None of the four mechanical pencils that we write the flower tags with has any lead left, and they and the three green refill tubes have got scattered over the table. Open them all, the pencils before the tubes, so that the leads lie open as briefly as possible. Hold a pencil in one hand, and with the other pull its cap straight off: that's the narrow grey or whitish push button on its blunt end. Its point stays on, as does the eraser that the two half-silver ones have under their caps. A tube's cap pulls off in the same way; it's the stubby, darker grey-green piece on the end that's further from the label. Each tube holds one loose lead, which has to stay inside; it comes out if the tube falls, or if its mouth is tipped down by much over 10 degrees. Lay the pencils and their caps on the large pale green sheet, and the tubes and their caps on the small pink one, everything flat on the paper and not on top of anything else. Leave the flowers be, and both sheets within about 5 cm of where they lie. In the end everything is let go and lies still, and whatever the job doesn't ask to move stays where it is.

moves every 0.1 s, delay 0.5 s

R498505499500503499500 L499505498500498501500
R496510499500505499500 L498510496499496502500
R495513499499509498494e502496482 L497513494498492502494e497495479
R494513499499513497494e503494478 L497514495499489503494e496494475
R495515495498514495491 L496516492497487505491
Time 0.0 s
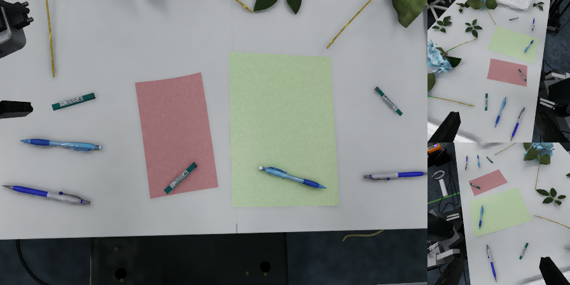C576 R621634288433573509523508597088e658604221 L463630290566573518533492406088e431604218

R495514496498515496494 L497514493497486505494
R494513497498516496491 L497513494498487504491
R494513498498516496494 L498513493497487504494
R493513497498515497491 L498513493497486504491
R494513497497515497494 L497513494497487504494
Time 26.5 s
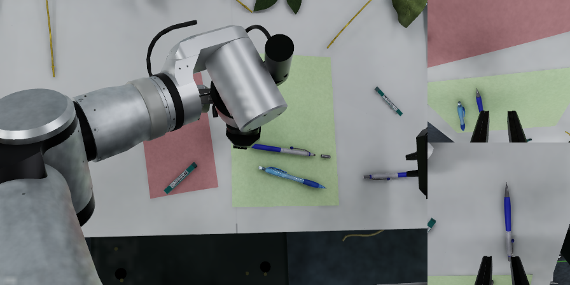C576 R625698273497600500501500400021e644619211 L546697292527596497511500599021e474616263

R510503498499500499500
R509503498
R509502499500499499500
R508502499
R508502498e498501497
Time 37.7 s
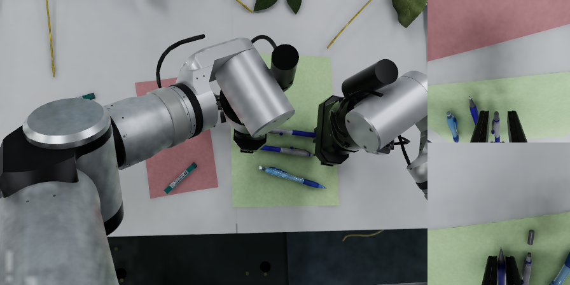C576 R584708288500600500490501400009e618632233 L551705291528596497511500599021e482619261

L505508498
L503507498
L502506499
L501504500
L501502499
Re504498504 L500501499500500500484
Re504498504 L500501500500500500484
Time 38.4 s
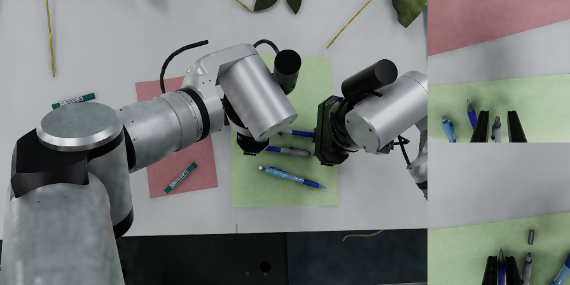C576 R584708288500600501490501400009e618632233 L553708291528596498510500600021e485619261

R503500501 L500500500500500500493
hold
hold
hold
L498500500500500500506
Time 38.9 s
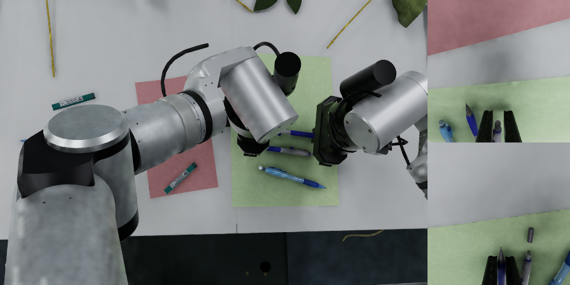C576 R583708288500600500490500401009e618631233 L553709290528596498510499600009e486620260

L497500501
L497500500
L497500500
L497500500
L496500500
L496500500
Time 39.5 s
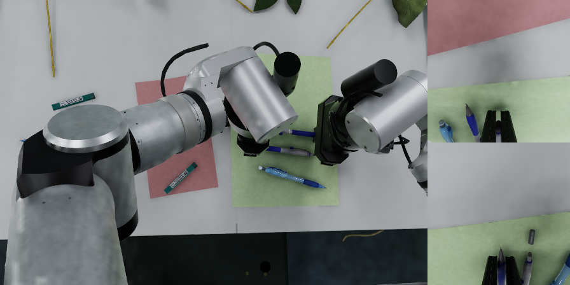C576 R584708288500600501490501400009e619631234 L553709291528596498510499600005e486620260

L496500501e496496504
L496500501e496496504
L495499502
L496499501
L497499501
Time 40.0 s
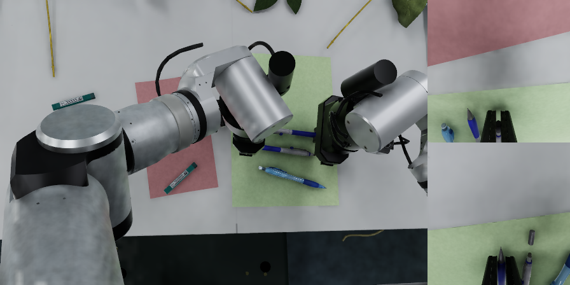C576 R584709288500600500490500400009e619631234 L551709291527596498510500600005e484620260

L497500500
L497500500
L497500500
L497500500
L498500500
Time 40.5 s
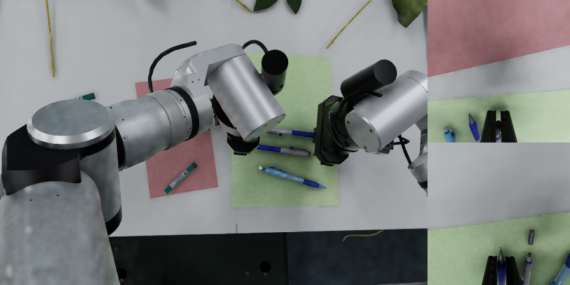C576 R583709288500600500490500400009e619631234 L549709291527596498510500600005e482619261

hold
R500501500
R500502500 L501500500
R500503500
R500503500
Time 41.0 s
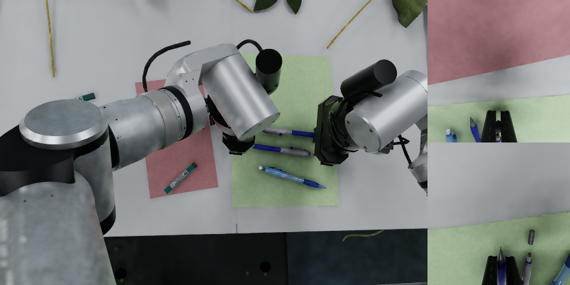C576 R583709288500600500490500400009e619631234 L547710291527596498510500600005e481619261

R499503499 L500501501
R498503499
R498504499
R499503499 L501501499
R499503499e502499503
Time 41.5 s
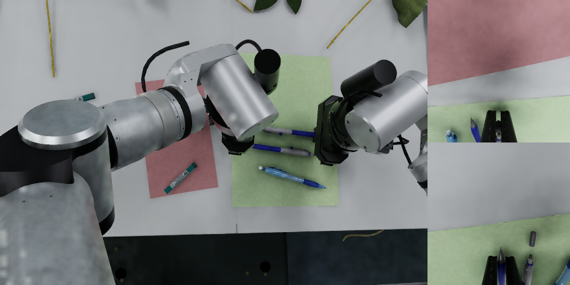C576 R584709288500600501490501401009e619631234 L547710291528596498510500599005e480619261

R498503499e502498504
R500502499
hold
hold
hold
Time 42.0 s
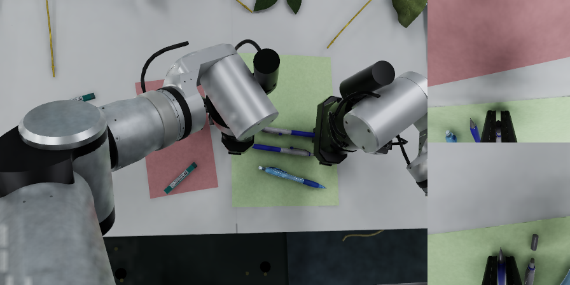C576 R584710288500600501490501401009e619631234 L547710291528596498510500600005e480619261

R500501499499500500513 L500500500500500500517
R500500500499500500513 L500500500500500500517
R500500500500500500508 L500500500500500500511
hold
hold
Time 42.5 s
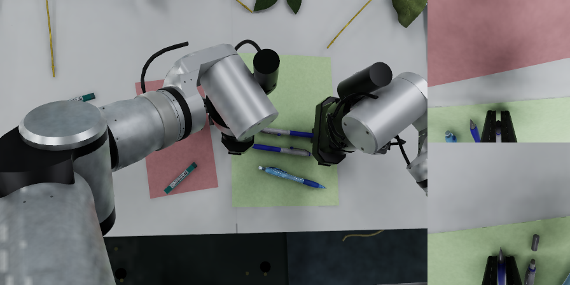C576 R583711288500600501490501400009e619631235 L547710291528596498510500600005e481619261

hold
hold
R500491498 L500492499
R499482496 L500483497
R499481488500501500500 L500480489
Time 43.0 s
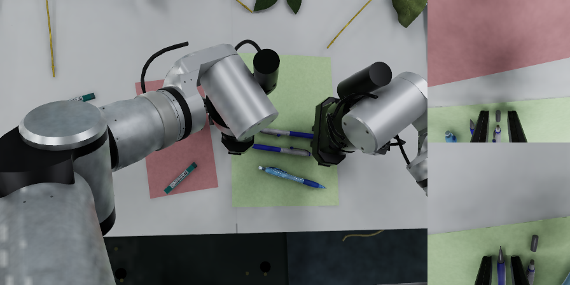C576 R583711288500600500490500401021e620631235 L547710291528596498510500600021e480619261

R498483480500502500500 L500481482
R499489480500503500500 L499490481
R499493483500504500500 L499498485
R499496485499505500500 L499501488
R498497485499504500500 L499501487
R498498490 L498501492
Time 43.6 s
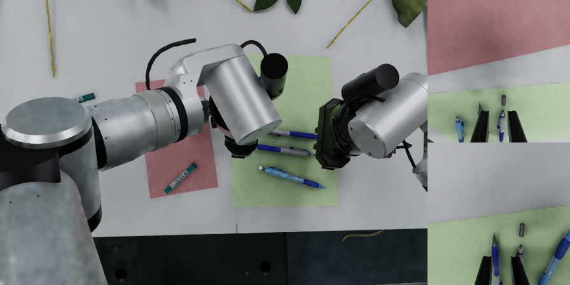C576 R583705285500600501489501401021e621631232 L547704288528596498509499600021e477618261

R498499491500502500500 L499501493
R498499490500504500500 L499501492
R498499489499503500500 L499501491e497505492
R498500490499502500500 L498501492e497505492
R498501491500503500500 L501499493
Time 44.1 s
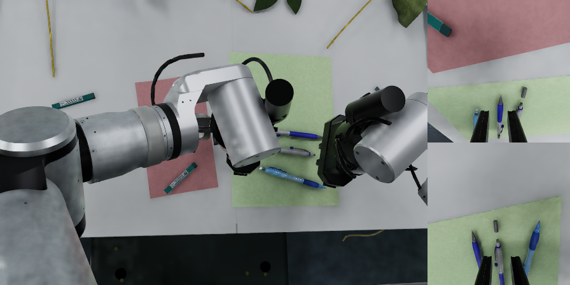C576 R582702277500600500483500401021e623631225 L547703281528596498510499600021e473619259

R497501490 L501499493
R497500492499502501500 L500500494
R497500493 L499501494
R498500494500502500500 L499501495
R499500494 L499500495
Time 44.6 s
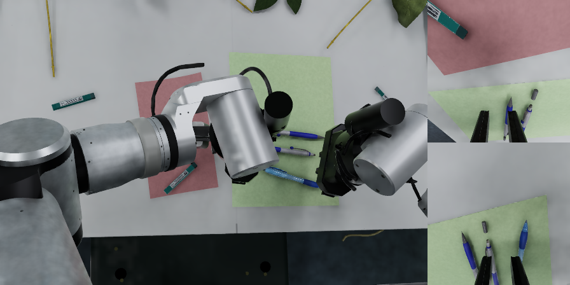C576 R582701273501600501478501402021e623631222 L547703278528596498510499600021e472620256

R498501494500502500500e504498499 L499500495
R498501494e505498500 L499500496
R500500496 L498501496
R499500497 L498501497
R499500497499501500500 L499500498
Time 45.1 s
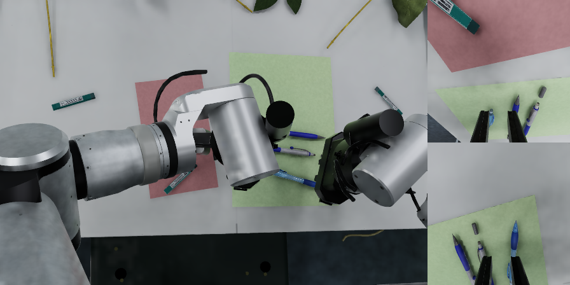C576 R581701270500600501475501403021e623632219 L547703275528596498510499600021e472621255

R500500497
R499500497
R499500496
R499500496
R499501496
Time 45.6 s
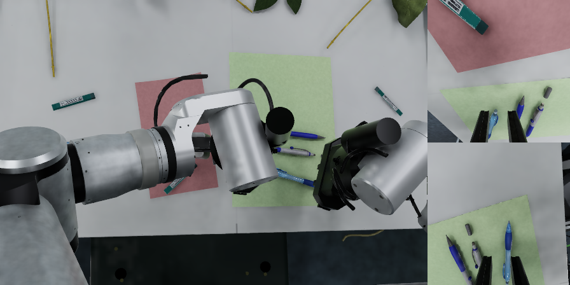C576 R581701268501600500474501404021e624631218 L547703274528596498510499600021e471621254

R499501497500501500500
R499500497
R498500497
R498500497
R498500497e505498501
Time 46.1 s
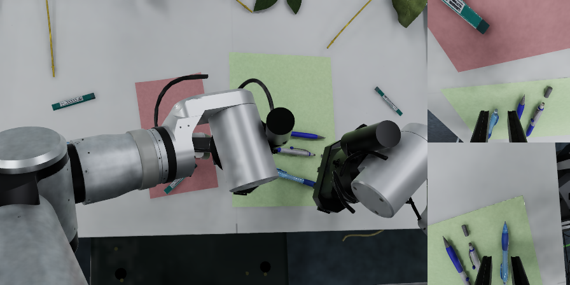C576 R581701267501600500473500404021e624631218 L547703273528596498510500600021e471621254

R499500498e505498502
hold
hold
hold
hold
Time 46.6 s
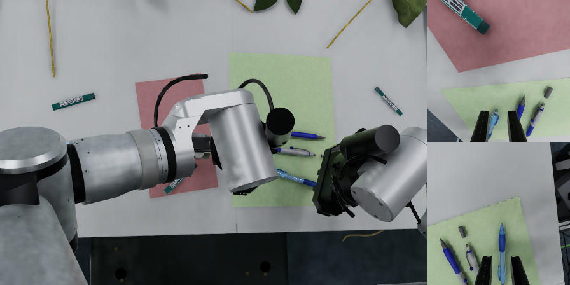C576 R581702265501600500472500404021e625631217 L547703273528596498510500600021e471621254

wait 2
R500504500
R500509500
R501511499
R501511500
R500511500
R500510500
R499506500
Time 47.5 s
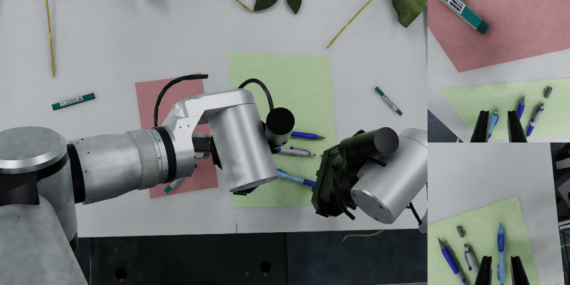C576 R581703265500600500472500404021e626631217 L547703273528596498510500600021e471621255

R500506500
R500508500
R500507499
R499505500
R499505500
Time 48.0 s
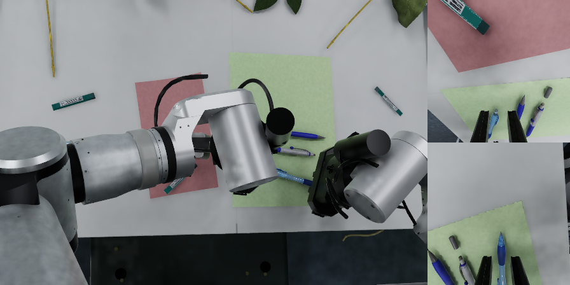C576 R581708265500600500472500404021e625631217 L547703273528596498510500600021e471621255

R500504500
R500503499
R499502500500499500479
R499501500500499500479
R499500500500500500490
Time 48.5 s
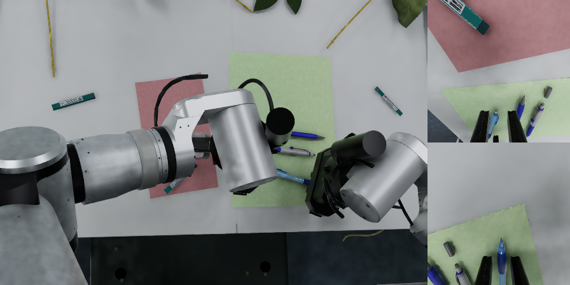C576 R581710265500600500472500404021e624631217 L547703273528596498510500600021e471621255

R499500499500500500491
R500500499500500500491
R500494500
R500487501
R501487504500498500491
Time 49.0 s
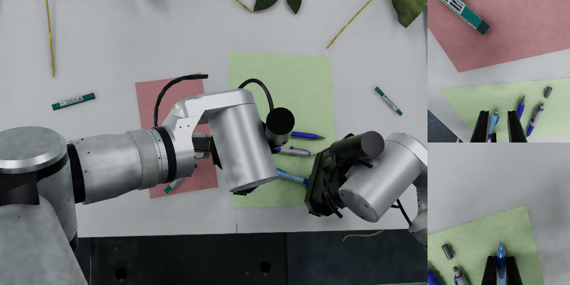C576 R581711265500600500472500404010e624631218 L547703273528596498510500600021e471621255

R502490506500496500491
R502495505
R501498503
hold
hold
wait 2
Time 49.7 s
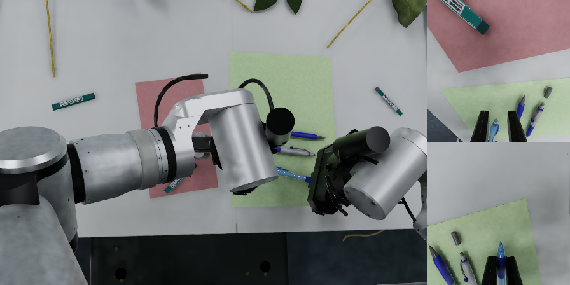C576 R580707266500600500476500403010e625631219 L547703273528596498510500600021e471621255

R501499502500499500491
R501498504500497500491
R501500506500494500491
R501502506500493500491
R500502503500495500491
R500502501 L502501500
R500502501500498500491 L504502499
R500503501500497500491 L505502499
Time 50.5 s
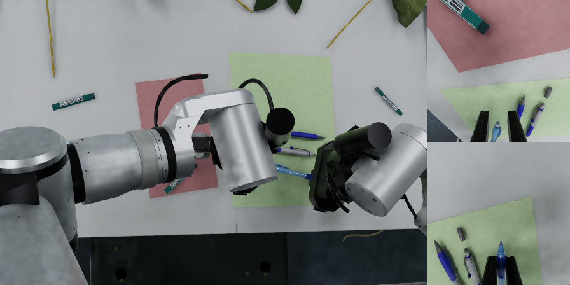C576 R580706268500600500480500402010e625631220 L547703273528596498510500600021e471621255

R500502501 L505502499
R500502501500498500491 L504502500
R500502501 L504501499
L503501499
R500502500 L503501499
